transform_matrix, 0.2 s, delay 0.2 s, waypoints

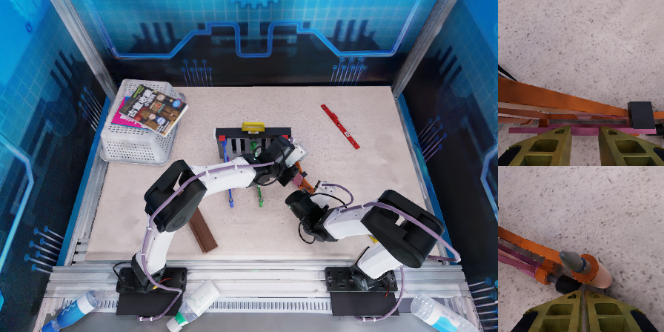R 261 -180 21, 76 -11 -65, -41 -85 -33, 0. L 339 -119 89, 43 -53 -73, -79 -62 -1, 17. Camera -151 12 970, 49 1 -87, 0 -100 -1
right matrix: 0.512 -0.409 0.756 0.261 -0.515 -0.850 -0.111 -0.180 0.688 -0.332 -0.645 0.021; gripper: 0.000
left matrix: 0.446 -0.786 0.429 0.339 -0.576 -0.619 -0.535 -0.119 0.686 -0.009 -0.728 0.089; gripper: 0.017

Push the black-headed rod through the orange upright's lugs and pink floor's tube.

right matrix: 0.514 -0.416 0.751 0.269 -0.518 -0.848 -0.115 -0.172 0.684 -0.329 -0.651 0.021
left matrix: 0.447 -0.782 0.433 0.339 -0.569 -0.623 -0.537 -0.119 0.690 -0.006 -0.723 0.089; gripper: 0.002
